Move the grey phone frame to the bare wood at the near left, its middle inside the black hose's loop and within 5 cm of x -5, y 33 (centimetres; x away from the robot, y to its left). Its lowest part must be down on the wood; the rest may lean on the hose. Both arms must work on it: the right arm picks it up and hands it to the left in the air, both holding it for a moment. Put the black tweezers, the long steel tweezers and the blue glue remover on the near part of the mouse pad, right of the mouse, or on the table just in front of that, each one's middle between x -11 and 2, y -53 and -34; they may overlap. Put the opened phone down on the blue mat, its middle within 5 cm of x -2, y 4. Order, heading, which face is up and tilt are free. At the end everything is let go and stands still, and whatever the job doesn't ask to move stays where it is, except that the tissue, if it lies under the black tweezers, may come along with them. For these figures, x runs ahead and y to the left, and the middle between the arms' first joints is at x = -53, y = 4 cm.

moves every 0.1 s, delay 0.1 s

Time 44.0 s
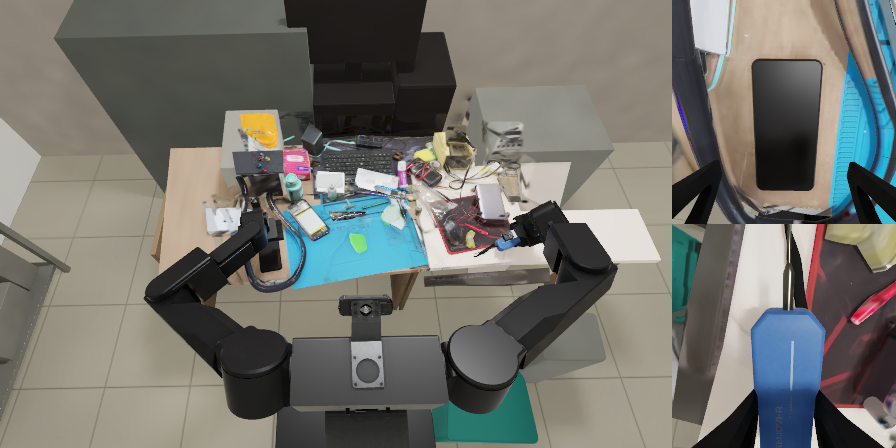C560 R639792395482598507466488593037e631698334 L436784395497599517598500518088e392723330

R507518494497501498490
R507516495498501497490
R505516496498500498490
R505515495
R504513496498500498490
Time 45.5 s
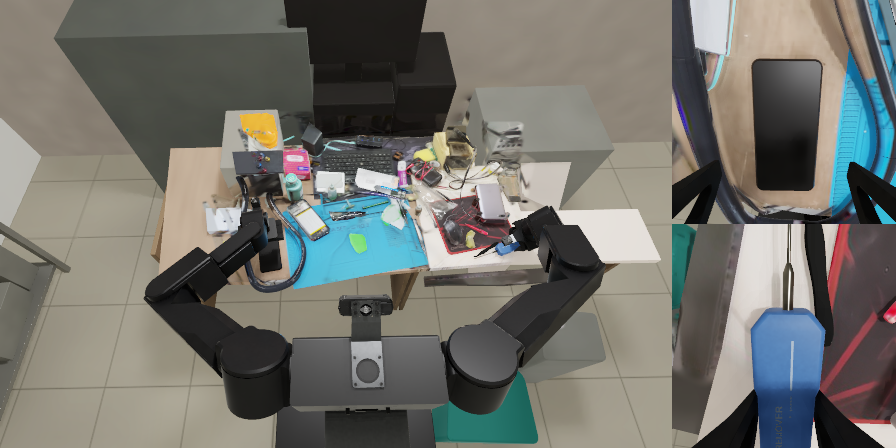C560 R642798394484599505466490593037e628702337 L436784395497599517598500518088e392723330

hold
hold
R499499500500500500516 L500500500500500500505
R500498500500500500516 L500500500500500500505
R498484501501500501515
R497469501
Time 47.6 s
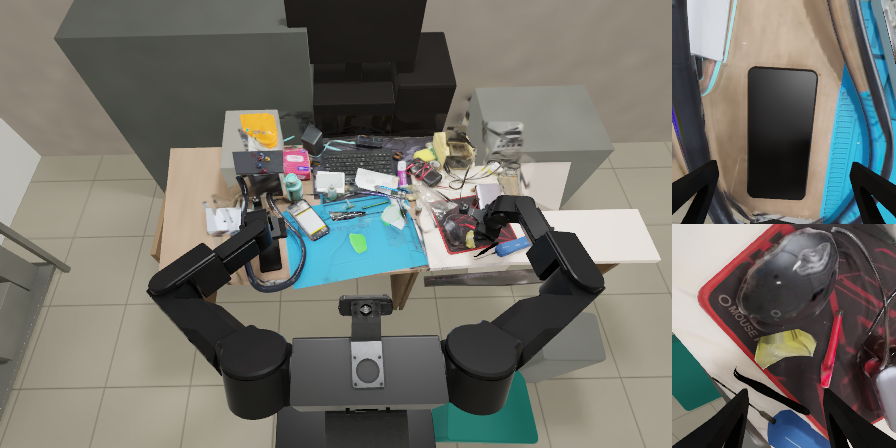C560 R608787401493599509549496587051e632710330 L441785398495598519597500525092e396722335

R460498503500514502500 L523504521503493502500
R459497503500513503500 L519503521503491502500
R459496504500513503500 L522502522503492502500
R459496504500514502500 L522501522503492502500
R458498504500514503500 L522502522503492502500
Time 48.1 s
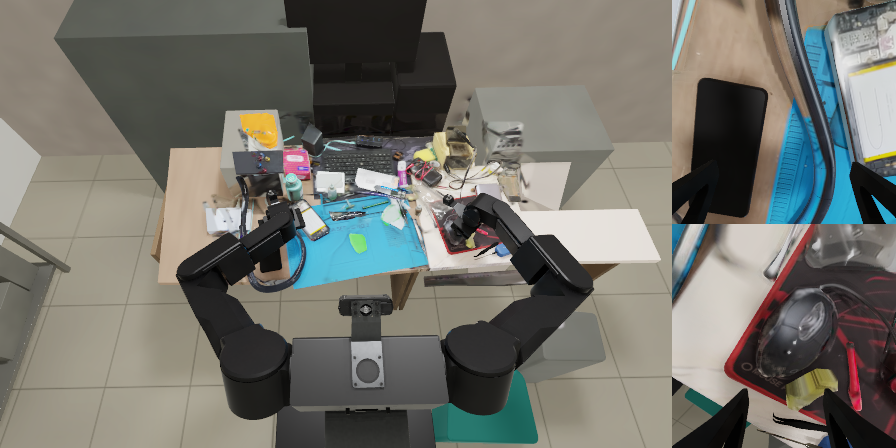C560 R594787403497600510575496566051e629716332 L452786407490597523593500538092e410726345

R458499503500514503500 L521503521503492502500
R460501503500515503500 L521504521503492501500
R460501504500514503500 L521504521503491501500
R472499501500507502500 L512502515502493501500
R476499502500506502500 L511503514502495500500
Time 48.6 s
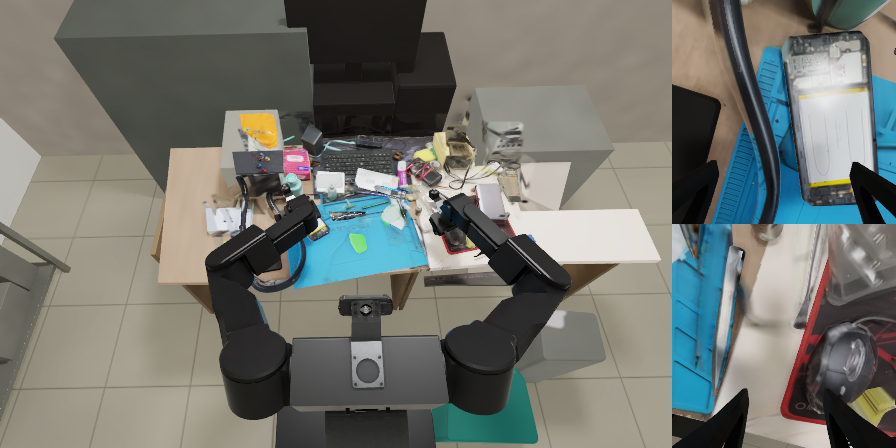C560 R578790405498600509590498543051e622723336 L464788414486596525588501547092e424729352

R481500503500510501500e490500510 L508503515503494501500
R477502503500509502500e488499512 L509505513501493501500
R482500500 L511504507500496500500
R485494504501502501500 L506503507501496500500e515510500
R488495505501504501500 L503502508502495500500e514511499
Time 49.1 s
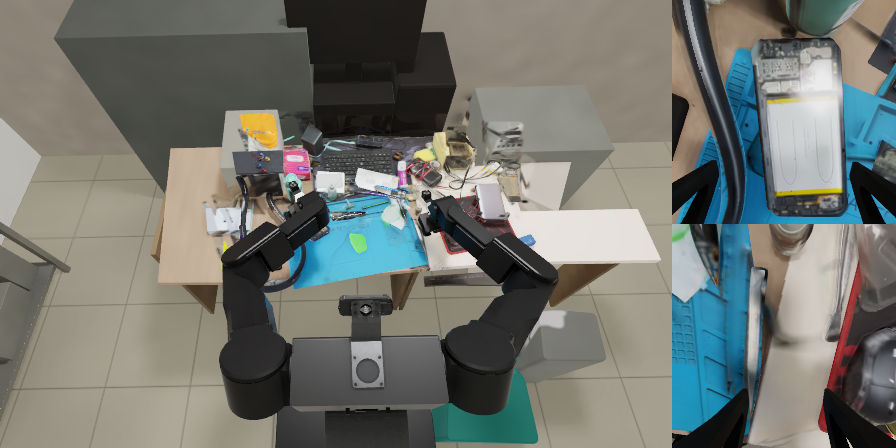C560 R574793405499600507596499529051e618725340 L467789419482594528585501552092e432731355

R484496504501503501500 L506508503499495498500
R486497503501504501500e494493510 L510513499498497499500
R490497503501504501500e495491509 L507512500499497500500
R492495504501502499500 L505511501499497500500
R489495505501503501500 L505511500498497500500
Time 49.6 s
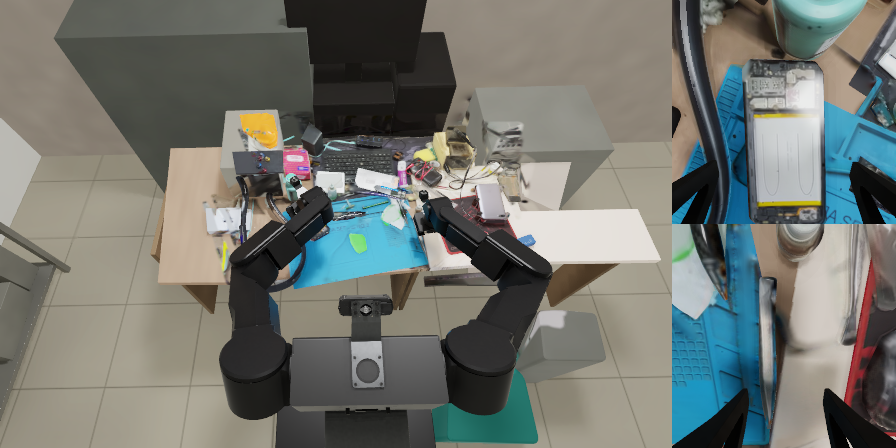C560 R570794406500600507598499519051e615724343 L469788423480593530582499557092e437732355

R489496503 L504510499498497500500
R494495503 L502507498
R499495502e501493503 L501506498e504508496
R499495502e501493503 L500505498e503508496
R502494503 L502509495498499498500
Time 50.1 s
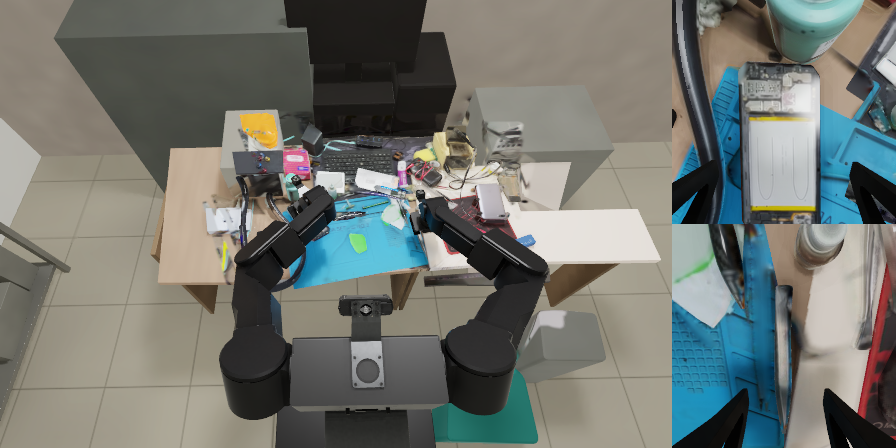C560 R566794406499600507598500518051e613724344 L469788424479593530582500558092e439733356

R501493503 L502509495
R501495503 L501506497
R500496502 L501502499
R500498501
hold
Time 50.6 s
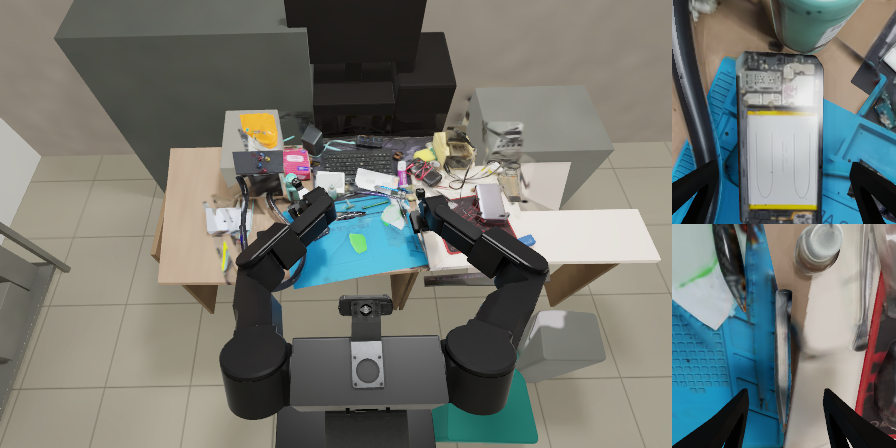C560 R566793406499600508598500518051e613723345 L470790423480594528581500558092e439735355

hold
hold
hold
hold
R500508499500499500480 L500509500
R499515499500499500480 L500517500
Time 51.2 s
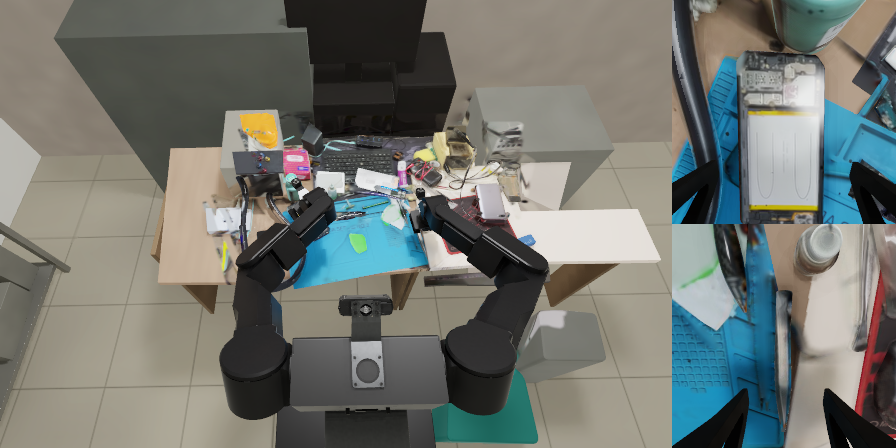C560 R566793407498600509598500519042e613724345 L470791423480593530582499558092e440736354

R501517497499500499490 L499518497
R502520495 L498515497
R501521494 L498510501
R499521495 L499510500
R497518496 L500511498
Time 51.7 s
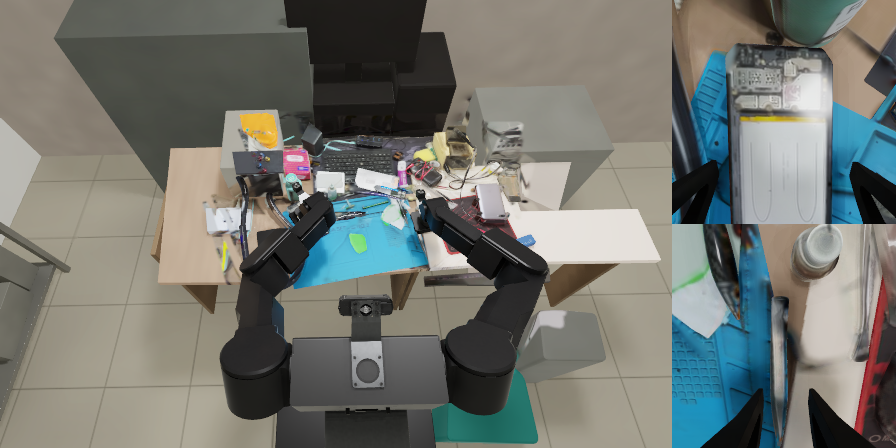C560 R567797408499599510598499519031e612724345 L470797423480594529581499558092e441739353

R497517496e494503504 L500510498
R498517495e494503503 L500506499
R500516496 L500502499
R498513500
R497510499
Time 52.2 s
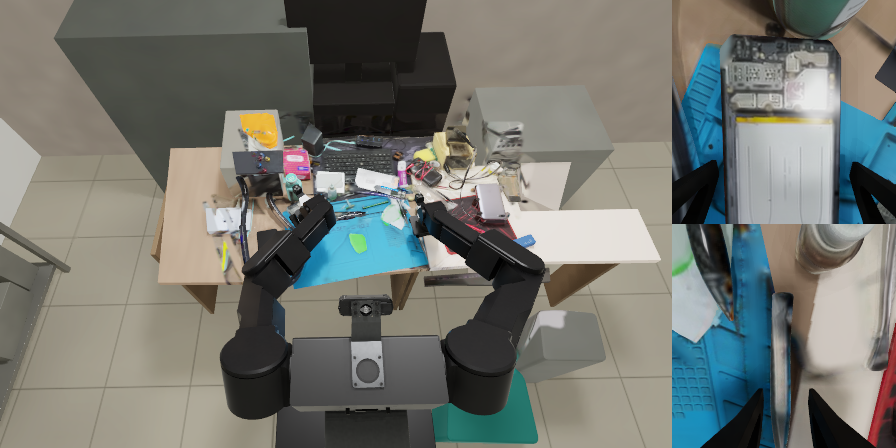C560 R567801407499600509598499519031e611725345 L470800423480594529581500558092e442741352

R498508498 Le502504498
R498508497 Le502504498
R498508497 L503502499
R498508497 L501502499
R498508497
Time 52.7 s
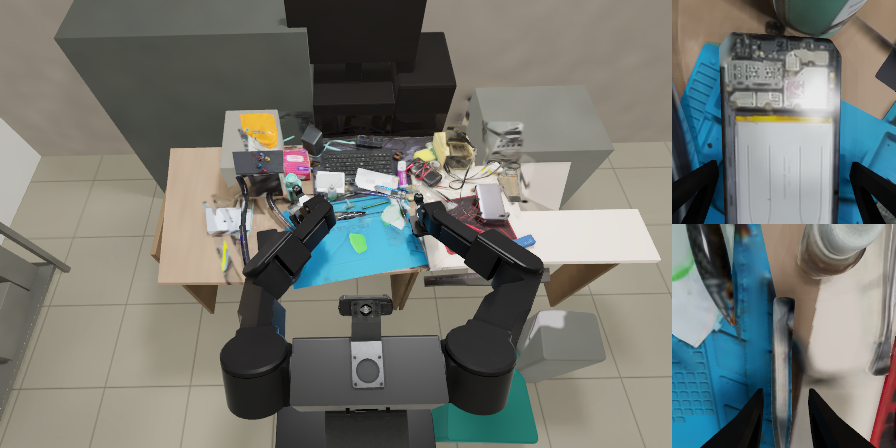C560 R566801407499600509598499519031e611726345 L470800423480594528581499558092e443741351

R499507497
R500505498
R501502500
R501502500
R501502500
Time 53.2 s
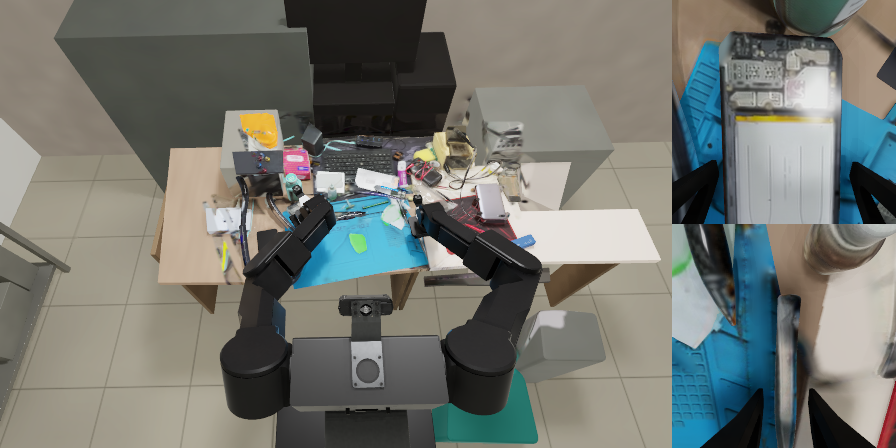C560 R566802406499600509598500519031e610726345 L470800423480594528581500558092e443742351

R501502500
R501502500
R501502500
R501502500
R501502500
R501502500
R501502500
R501502500500499500469 L500499500500501500460
R501502500500499500469 L500500500500501500460
R502502498499501500483 L500499501500500500460
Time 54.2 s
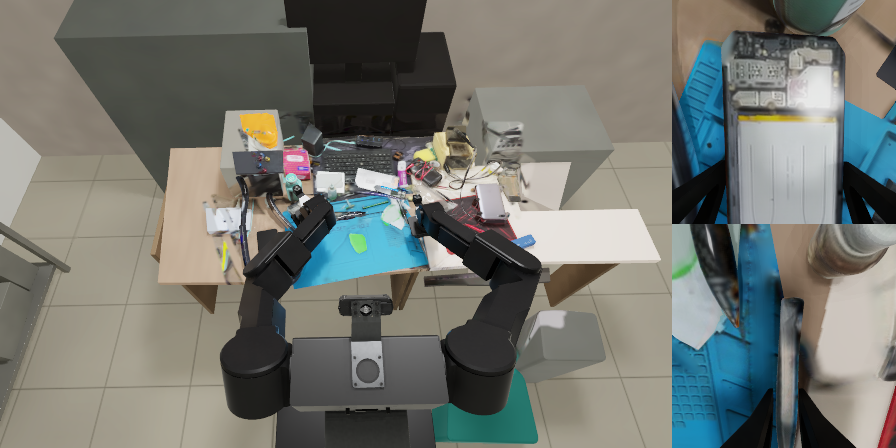C560 R566802407498600509598500520015e610726346 L470800423480594528581500558079e443742351

R502502498499501500487 L500499500500500500460
R502502499499500500487 L499499500500500500460
R502502499500500500487
R503491499 L502488498
R502479499 L504477494
R499469500 L504468498
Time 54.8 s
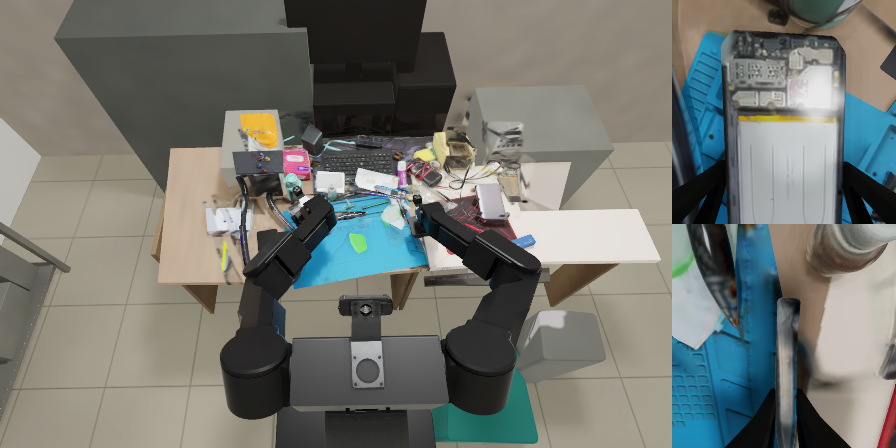C560 R566802406499600507598499519014e610726346 L471800420481595525581500559078e442741352

R497461504502498501490 L501462505504503501490
R496467507503498501490 L501467511505502501490
R494479506504497502490 L501479510505502501490
R496489501502498502490 L501491505
R498490501 L500494503
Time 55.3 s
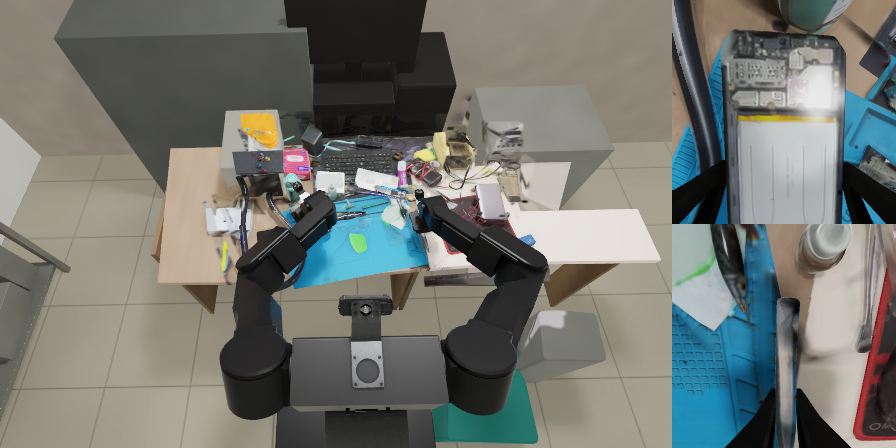C560 R566794406500600507598499519014e612722346 L471791419481595526581500558078e439737353

R498490502 L500494503
R498490502 L500494503
R498493501 L499495503
R498494502 L499495503
R499495502 L499496503
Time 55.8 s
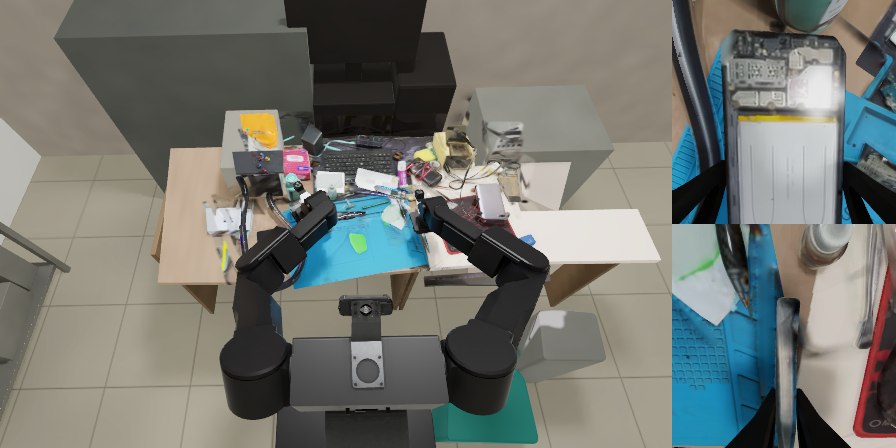C560 R566794405499600507598499520014e613722345 L472791419481594527582500558078e439737353

R499496503 L500496503
R500497502 L500498501
hold
hold
hold
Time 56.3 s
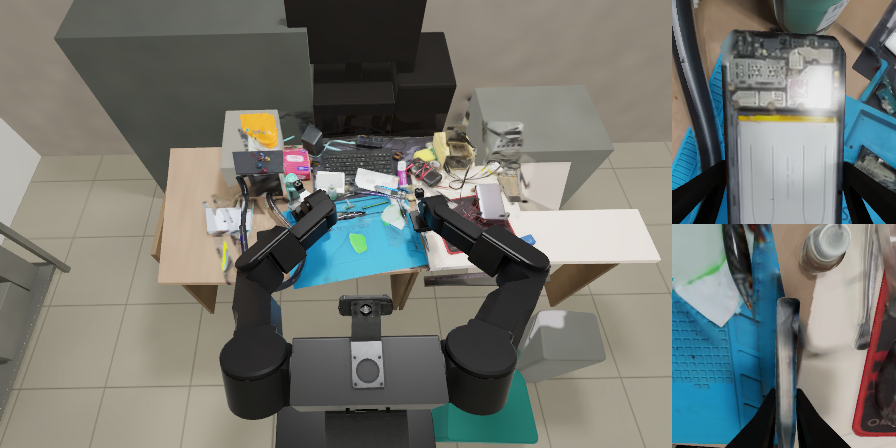C560 R566792406499600508598500520014e614721345 L472790420481594528582499557078e439736354

hold
R510497494501507500490 L505500496500502500490
R520494489501513501490 L510500493500505500490
R526495484500515501490 L515500490500507499490
R525501481499515501490 L515501489500507499490
R521503482499514502490 L515503488499507499490
R523500485500515502490 L514504487499507499490
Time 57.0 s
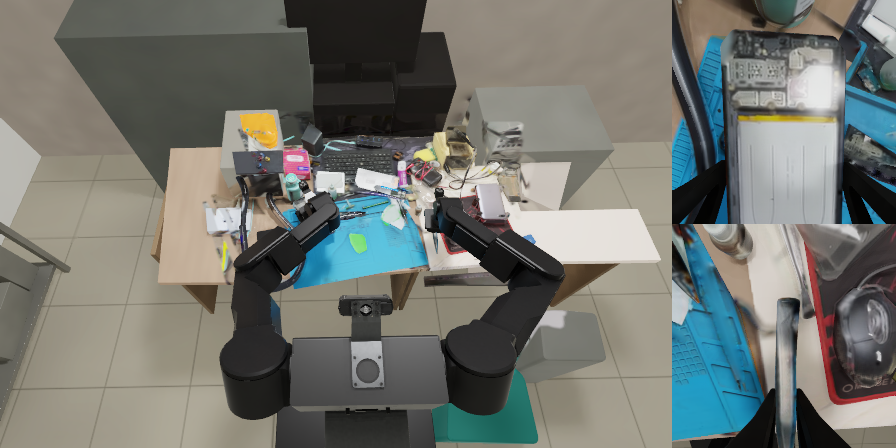C560 R577788402500599510600501495014e620720339 L476788418484594531586498551078e438736354

R526499488500516501490 L514504487499507499490e500510494
R527501489500515501490e513497487 L514504487500507499490e500511493
R526503492499515501490e511498488 L517510483498506498490
R530502493499515500490 L517508483498507498490
R529503496500516501490 L516505485498507498490
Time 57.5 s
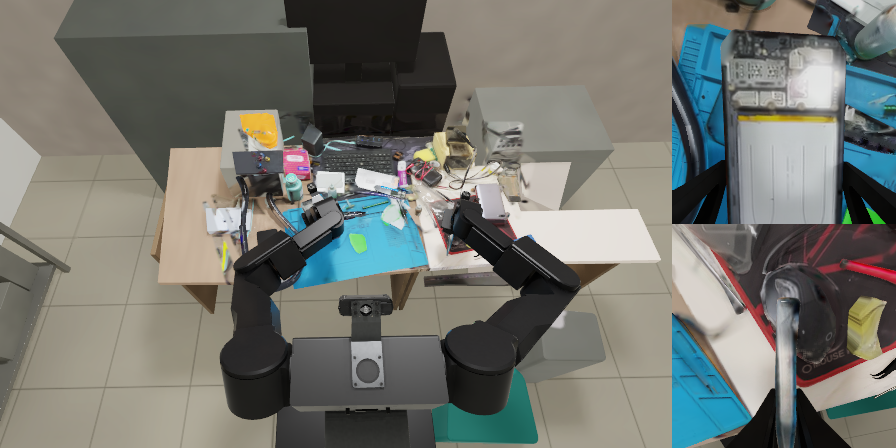C560 R589786399500599512594504467014e627719333 L482786414487593534591497541078e437738352

R533506496499517501490 L515506484498507498490
R535507498499518501490 L514508484498507499490
R537507500499519500490 L515508483498507499490
R536508500498519500490 L516507484498507499490
R535509501498519501490 L515507484498507499490
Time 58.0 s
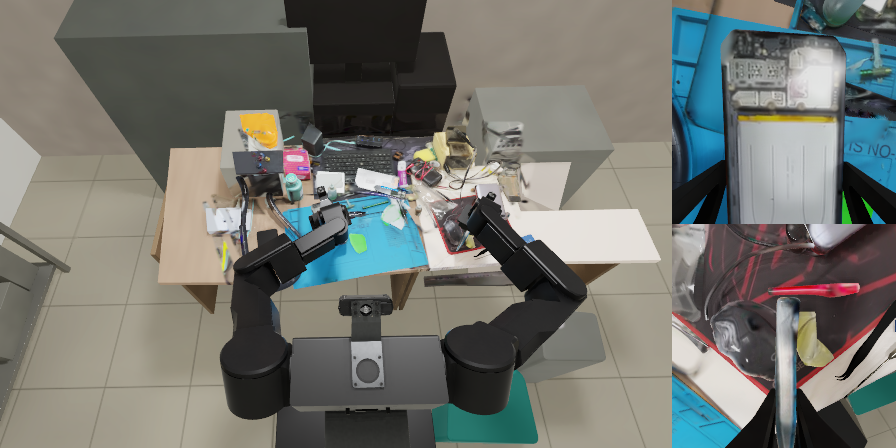C560 R603784400501599514581507442014e629720329 L489786410493593535595496530078e437739352

R535510501498518501490 L515507484498507499490
R534510501498518501490 L515508484498507499490
R533511501498519501490 L515509484499507499490
R532511501499519501490 L515510484499507499490
R528513502498518502490 L515513484498507499490
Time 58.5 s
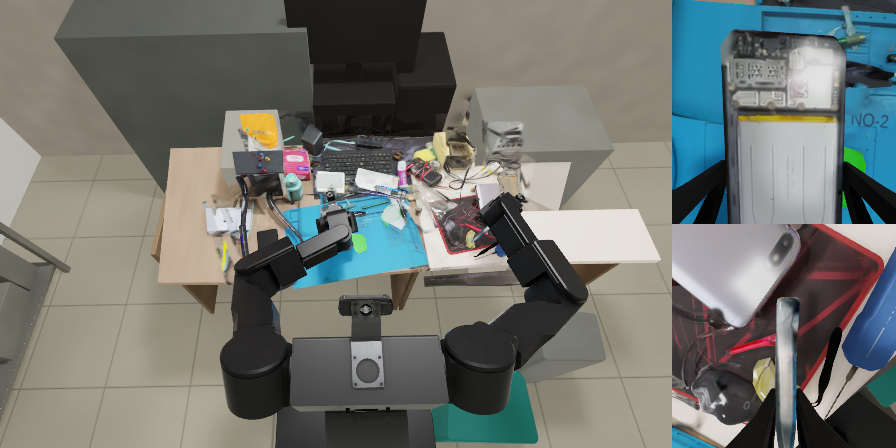C560 R622783404504599515557510419014e630721328 L496787405498593536598495518078e438740351

R525515502498517502490 L515514486498506499490
R525520502498516502490 L513517487498503499490
R524522502498514502490 L512520487
R519526500498509501490 L512521488
R512525499498504501490e490513505 L508519491
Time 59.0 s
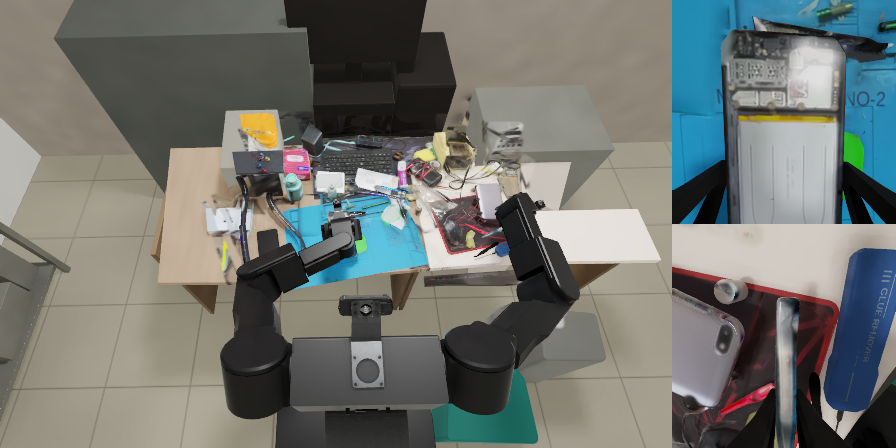C560 R634790406506599514538511408014e627724330 L500792401501593537599495512078e439744349

R507523497498502501490 L503518494
R502520495497502502490 L502513496
R500523492496501501490 L503512496
R501521494 L504511496
R498521494497501501490 L503512495
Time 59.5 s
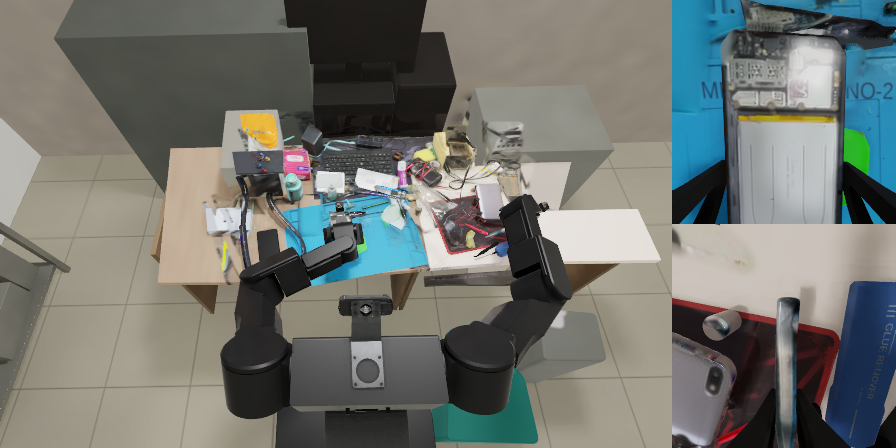C560 R638793407506599515537512408014e625725331 L500795401500593537599495512078e440746348

R498520493497501501490 L503512495
R499520493497501501490 L503511496e505512492
R499520493497501501490 L503511496e505512491
R499520493497501501490 L503513494497498498490
R497517493497501501490 L502511494497499499490
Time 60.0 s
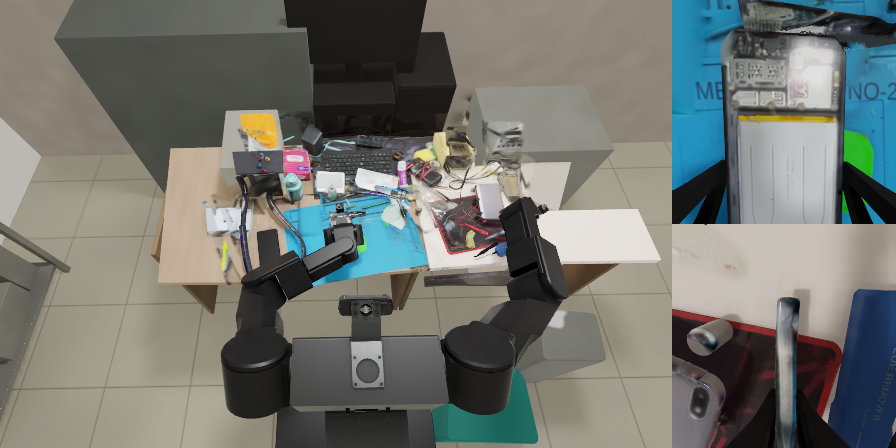C560 R639797407505599515537512408014e624727332 L500797401500593537599495512078e441748346

R497515492497501501490 L503508495
R496513494 L503507496
R496513494 L503507496
R496512494 L503507496
R496512494 L503506496
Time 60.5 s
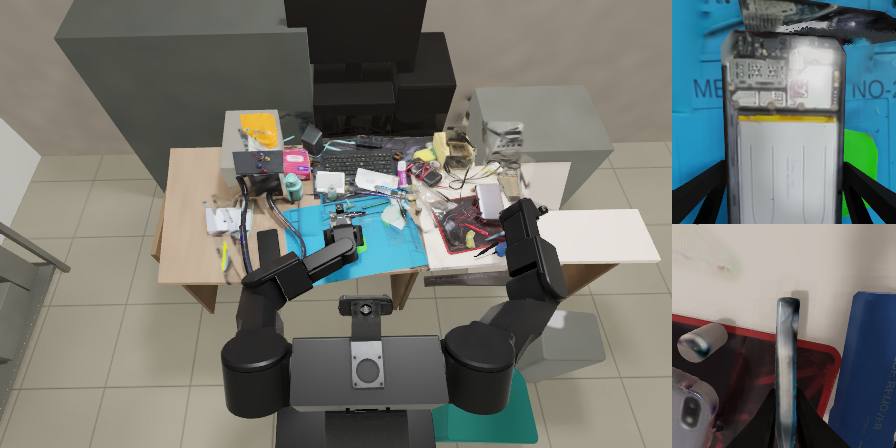C560 R639799407505599514537511408014e623727332 L500798401500593536599495512078e441749345

R497509495 L502505496
R499505497 L501504497
L500502499
hold
hold
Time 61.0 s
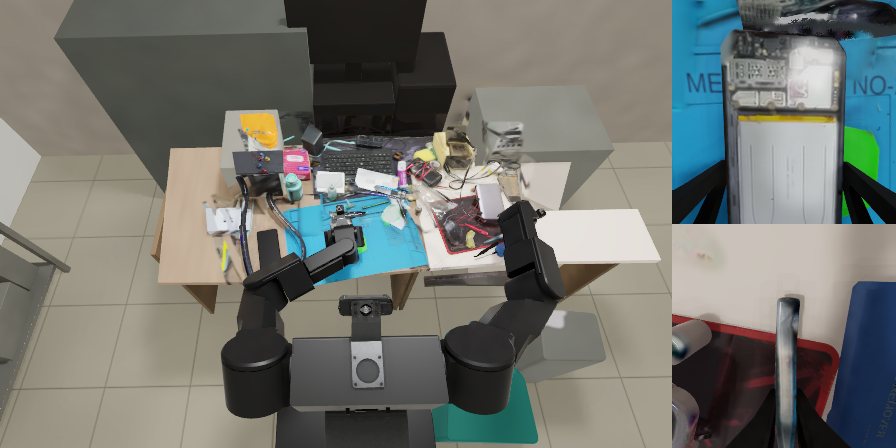C560 R638801406505599513537510407014e623728332 L501799400501594535599495513078e442750345

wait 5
R500499500500500500514 L500500499500500500519
R500499500500500500513 L500499499500500500519
R500483500500500499511 L500484499500500500517
R500467500 L501467500
R498448501502497499500 L501448500504502500500
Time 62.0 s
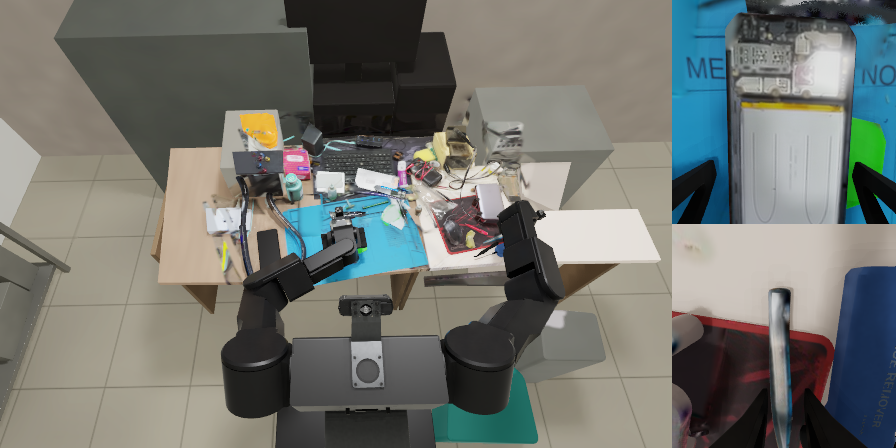C560 R637800404503599510535508407025e624727332 L501799397501595530599495515095e441748346

R502438498503498498500 L496434503506502501500
R500439496505497497500 L493440497506503501500
R494447494504496497500 L493449492506504501500
R494468496503496498500 L496471492504504501500
R498483503503497498500 L498485500504503501500e495483507
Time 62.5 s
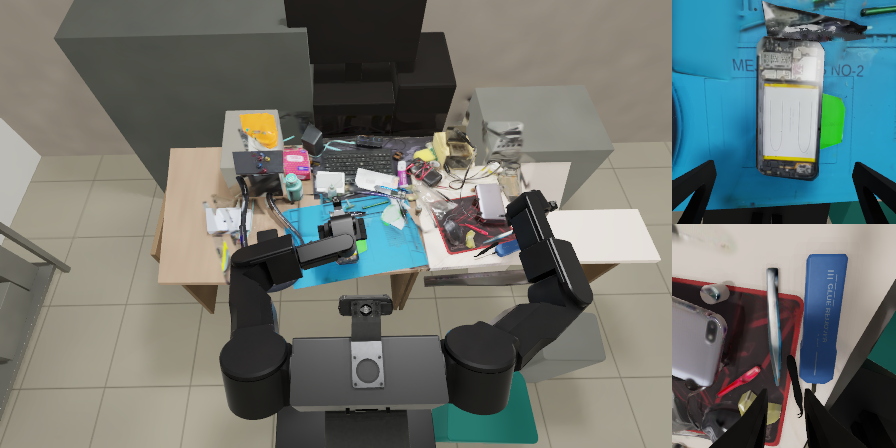C560 R635779399503599510534509407025e632719326 L499776394501595531599494515095e437734355

R500492502 L499494501e498491504
R501493502 L498492502503502501500
R501493502 L498491504504501501500
R501493502 L498492504503501501500
R501493502 L498495503
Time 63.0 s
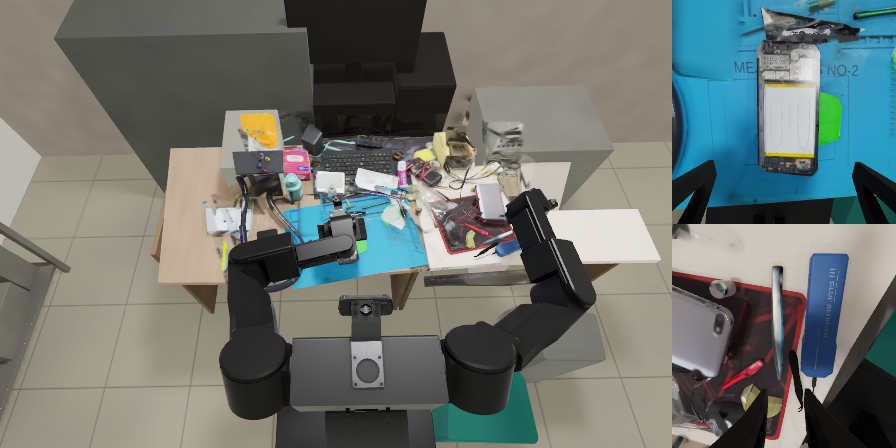C560 R634777400503599511536509407025e633718325 L499774393501594534599494513095e436731356

R502494501 L498498501
R502497500
hold
hold
hold
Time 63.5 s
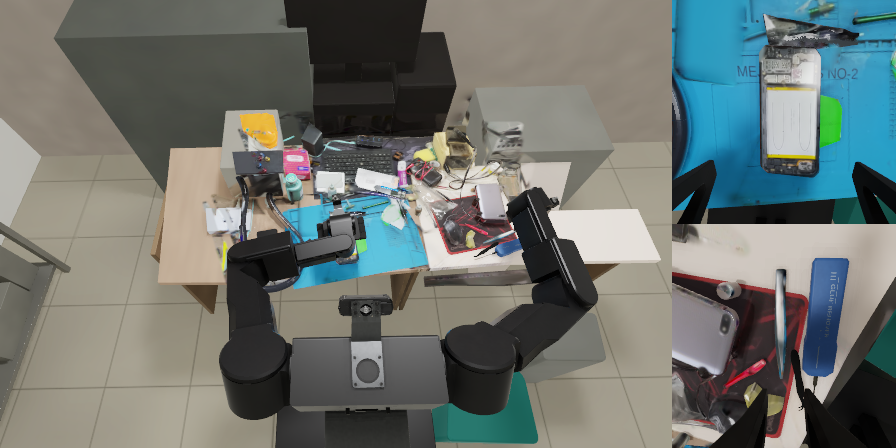C560 R635775400504599512536510407025e633717325 L499774394501594534599495513095e435730356

hold
hold
hold
hold
hold
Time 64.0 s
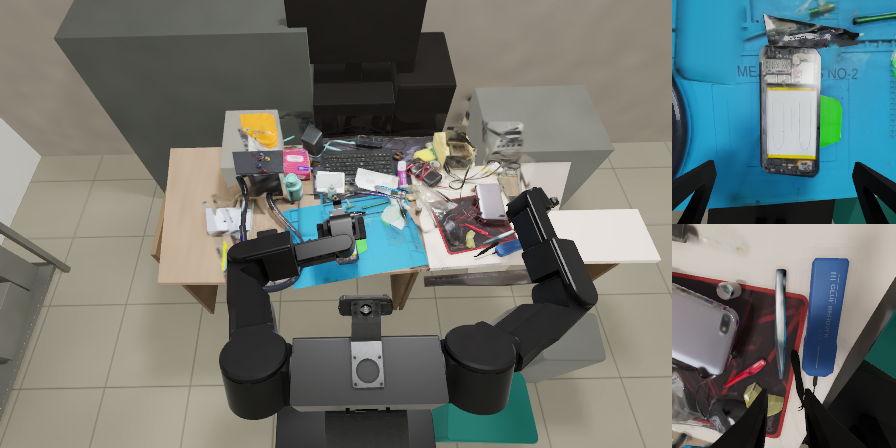C560 R635775400504599512536510407025e633717325 L499774394501594534599495513095e435730356

hold
hold
hold
hold
hold
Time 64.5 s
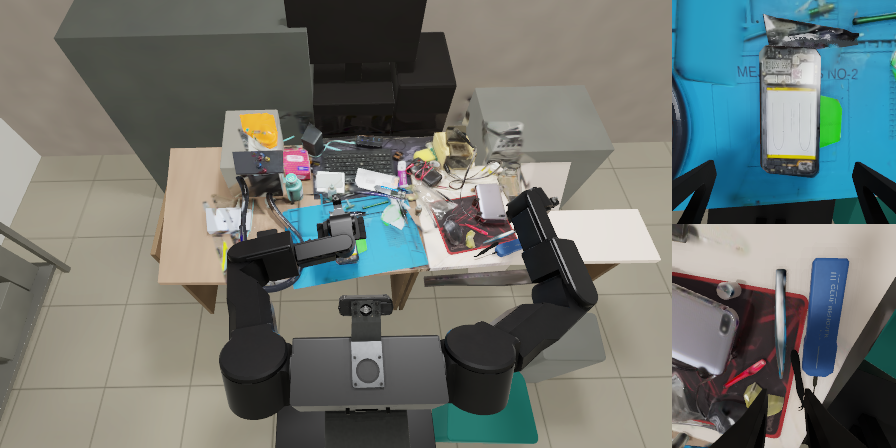C560 R635775400504599512536510407025e633717325 L499774394501594534599495513095e435730356

done
